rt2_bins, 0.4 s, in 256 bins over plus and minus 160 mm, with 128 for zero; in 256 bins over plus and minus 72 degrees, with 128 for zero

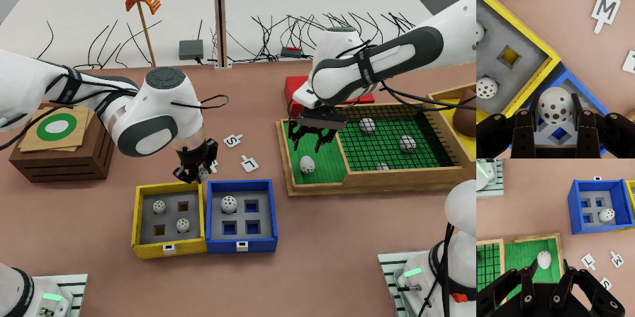R 373 -235 142, -23 11 -97, 15 99 8, 62. L 275 76 176, 5 -10 -99, 69 -71 11, 37. Camera -195 7 869, 60 -4 -80, -7 -100 0

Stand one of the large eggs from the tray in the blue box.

0 130 125 109 126 125 131 74 114 158 121 134 133 133 149
